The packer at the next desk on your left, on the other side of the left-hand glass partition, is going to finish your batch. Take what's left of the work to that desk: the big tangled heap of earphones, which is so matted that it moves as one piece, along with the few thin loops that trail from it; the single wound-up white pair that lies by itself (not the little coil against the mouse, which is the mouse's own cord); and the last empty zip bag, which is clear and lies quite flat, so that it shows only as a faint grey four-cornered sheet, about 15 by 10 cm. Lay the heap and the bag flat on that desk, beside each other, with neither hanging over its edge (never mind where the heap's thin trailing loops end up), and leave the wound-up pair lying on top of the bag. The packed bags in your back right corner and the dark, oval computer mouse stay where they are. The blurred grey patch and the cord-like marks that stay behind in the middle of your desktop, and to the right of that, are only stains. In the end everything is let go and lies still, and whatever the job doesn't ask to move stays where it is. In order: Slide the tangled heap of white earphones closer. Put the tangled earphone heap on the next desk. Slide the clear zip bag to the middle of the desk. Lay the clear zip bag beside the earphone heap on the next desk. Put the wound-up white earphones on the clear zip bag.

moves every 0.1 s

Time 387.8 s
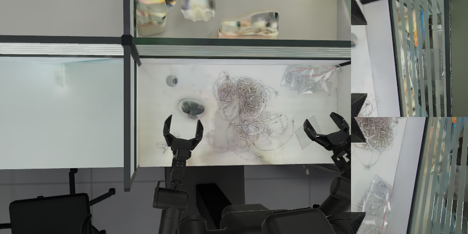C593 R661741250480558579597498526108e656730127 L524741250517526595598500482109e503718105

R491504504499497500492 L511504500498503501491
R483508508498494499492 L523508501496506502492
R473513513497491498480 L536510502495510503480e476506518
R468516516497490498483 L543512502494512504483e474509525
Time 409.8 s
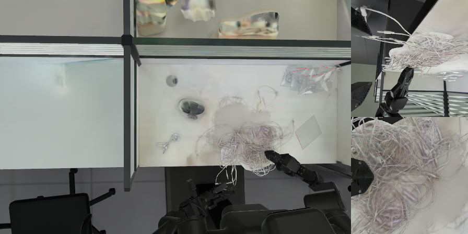C593 R629785201462588528558499581000e674703105 L585779163587525541523403511081e471703114

R508504491498503499500
R508504492498503499500
R506504493
R505504494
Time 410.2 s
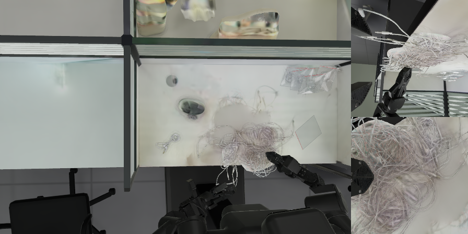C593 R630786199463588529560499580000e673702103 L585779163587525541523403511081e471703114

R504504495
R504504496
R503504496
R500500500500500500500
hold
R500499499
R501499499
hold
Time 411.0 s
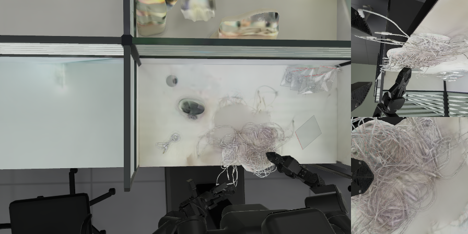C593 R630785199463588529560499580000e673701102 L585779163587525541523403511081e471703114

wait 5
R500502500
R500503496
R500503493
R500504492
R501504492
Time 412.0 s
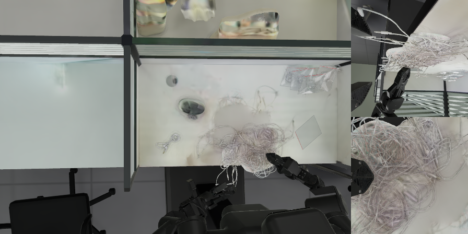C593 R630785198463588529560499580000e672700101 L585779163587525541523403511081e471703114

R501504491
R501504490
R501504491
R501504493
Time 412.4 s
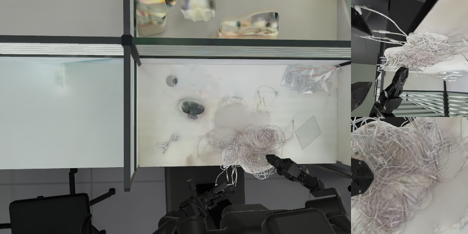C593 R630786196463588530560498580000e672698099 L585779163587525541523403511081e471703114

R501504495
R501503495
R501503496
R500500500500500500500
hold
R500499500
R500499499
hold
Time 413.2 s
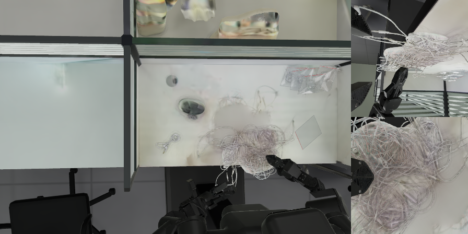C593 R630785195463588529560499580000e672697099 L585779163587525541523403511081e471703114

hold
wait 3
R502490501
R503480502
R507470507
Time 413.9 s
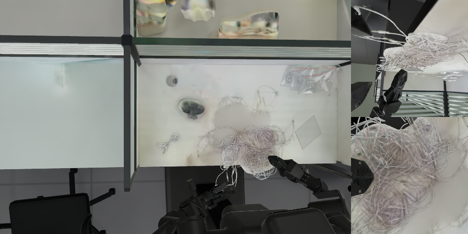C593 R631781195463588529560499580000e672696098 L585779163587525541523403511081e471703113

R511466510
R525476519501507500500 L504501502
R536487526501513499500 L507503503
R542495531501514499500 L514505506
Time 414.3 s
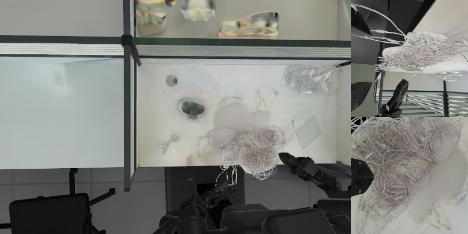C593 R642773201466589532568500573000e671699099 L587780164587525541523403511081e473705113

R542497532501513500500 L519508508
R544499533501514499500 L525509512
R543498533501514499500 L528511513
R541498533501513500500 L530511514
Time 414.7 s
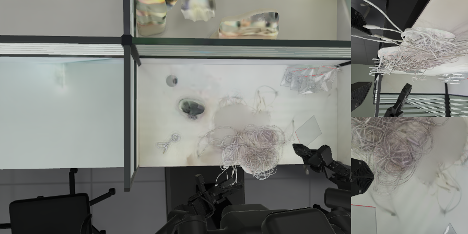C593 R659774212473589537581500558000e671708107 L596784168587525541523403511081e481712113

R542498533501513500500 L530511515
R542498532501513500500 L531511515501500501500
R542497532501513500500 L531510515
R537500529501512499500 L531509514
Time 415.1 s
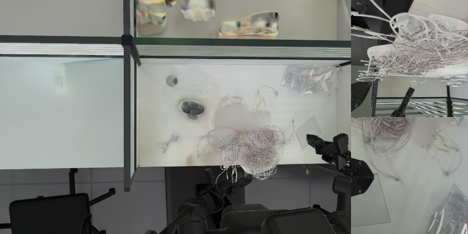C593 R676774222481589541591501542000e673716117 L608788174587526542524403511081e491720114

R532503527501511499500 L530509515
R519510518501506500500 L527508513
R509515510 L524506511e524511504
R502515504 L517505508e519508502
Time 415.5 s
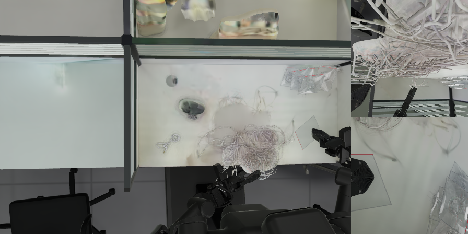C593 R684779227484589542594500535000e673719123 L619791178587526541523403510081e501726117

R500512502 L512504507
R499505503 L505504504
R499501503 L503502501
R499498503
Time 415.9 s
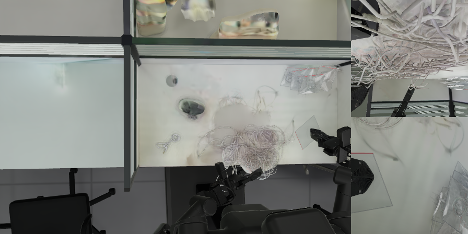C593 R684782227484589542594501535000e672720123 L621792180587526542524403511081e503727117

R499499503
R499499503
R499499502
hold
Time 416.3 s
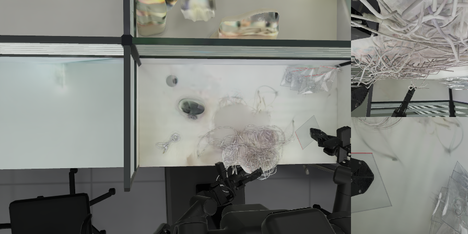C593 R683781228484589542594500535000e672720123 L621792180587526542524403511081e504727117

hold
hold
L500499500500500500460
L500499500500500500460
L500499499500500500460
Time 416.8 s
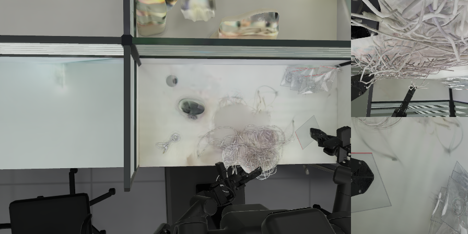C593 R683781228484589543594500535000e672720123 L621792180587526542524403510049e504727117

L500500499500500500460
L500500499500500500460
L499501499499500500464
L498503499499500501466
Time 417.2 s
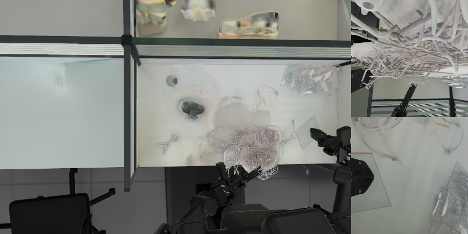C593 R683781228484589543594500535000e672720123 L622791180587525542522403510035e504727117

L498503498499500501466
L497498500500500501466
L497493501
L496483503
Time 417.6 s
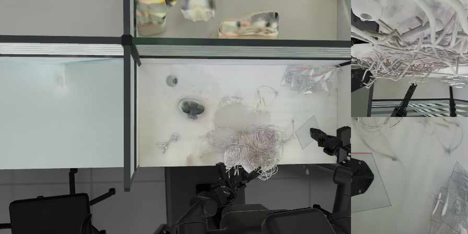C593 R683781228484589543594500535000e672720123 L621789180587526541524403510033e502726116

L496474504
L488465511500498498469
L482460516500497497472
L475460521501496497476
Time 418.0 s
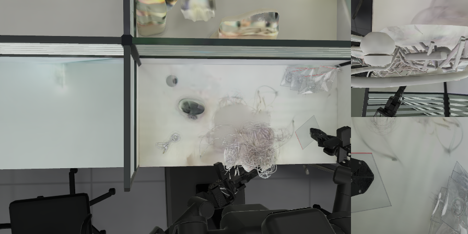C593 R683781228484589543594500535000e672720123 L615777184586526543523403512023e495722115

L475458523502496495478
L478463521502496495478
L481468519502497496478
L490479511502498497490
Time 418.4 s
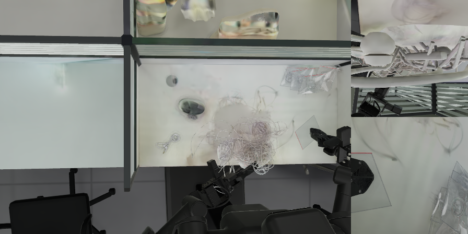C593 R683781228484589543594500535000e672720123 L606766191585522547519403512023e488719115

L497488506
L502493501
L502493502
L502493501
L502493501
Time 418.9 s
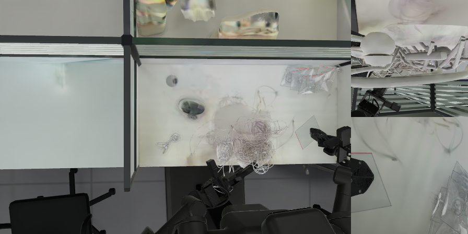C593 R683781228484589543594500535000e672720123 L606765192585521548518402511023e487718114

L502494501
L501496501
L501498501
hold
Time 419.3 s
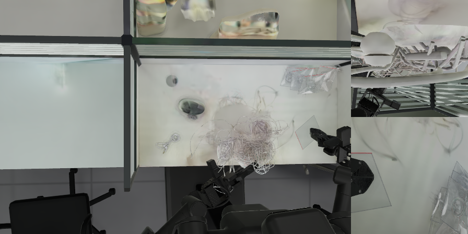C593 R683781228484589543594500535000e672720123 L606764192585520548517402511023e487718115

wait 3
L493488509500499500490
L487477518500497500490
L479463530502496499490
L475457534502495499490
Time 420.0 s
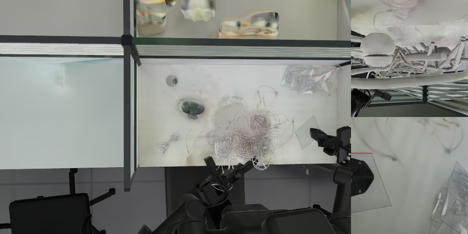C593 R683781228484589543594500535000e672720123 L601754200583520552516402511023e483716116

L470449541502494499490
L468444544502493499490
L465442545503493499490
L463442545504493499490
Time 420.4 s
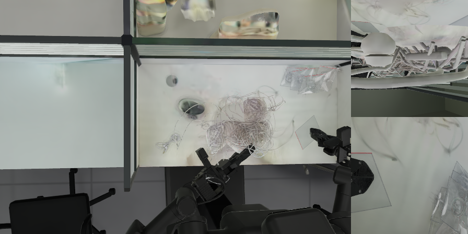C593 R683781228484589543594500535000e672720123 L588733218578517560512402512023e476713120

L458443543504493499490e484493511
L455444541503493499490e483491511
L450447537502490501490
L447449535502487502490
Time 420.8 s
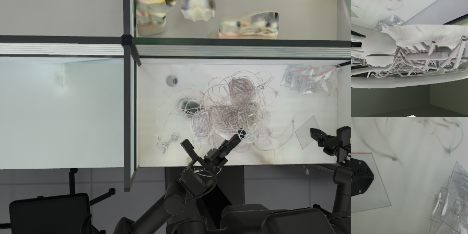C593 R683781228484589543594500535000e672720123 L570711234570515569509401512023e470710124

L444450531501486502490
L441453529500486503490
L437455525500486503490e503500495
L434455523500485503490e509508497
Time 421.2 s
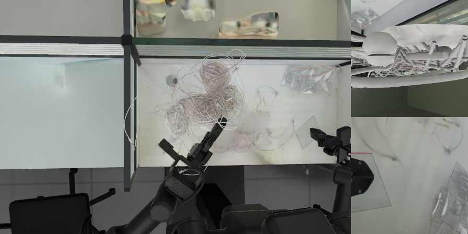C593 R683781228484589543594500535000e672720123 L547694245556519581509402518023e468707124

L429457522501484503490
L428458519502484503490
L423466515501484502490
L421469512501483502490e507512507
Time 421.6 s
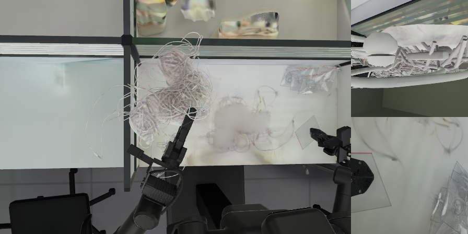C593 R683781228484589543594500535000e672720123 L519681252537522590507402520023e470710124

L418475507501483502490e510514506
L419477503502483501490
L416485498501482501490
L417490494500483501490
